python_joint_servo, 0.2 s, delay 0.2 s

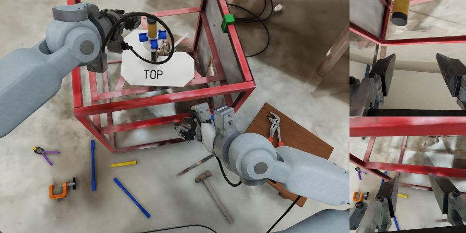R joints 31 16 -42 140 157 -30 62, 394 -107 587, 55 39 -74, 31 -92 -26, 41. L joints -65 -61 84 -85 34 -28 33, 691 -2 736, 73 -36 -58, 36 92 -12, 52. Camera 170 -26 1297, 32 -9 -94, -14 -99 5
right.servo_j([0.534, 0.277, -0.733, 2.438, 2.746, -0.527, 1.079])
right.gripper.move(0.041)
left.servo_j([-1.141, -1.067, 1.462, -1.480, 0.589, -0.496, 0.575])
left.gripper.move(0.052)

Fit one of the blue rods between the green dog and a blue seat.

right.servo_j([0.362, 0.429, -0.884, 2.446, 2.615, -0.478, 1.092])
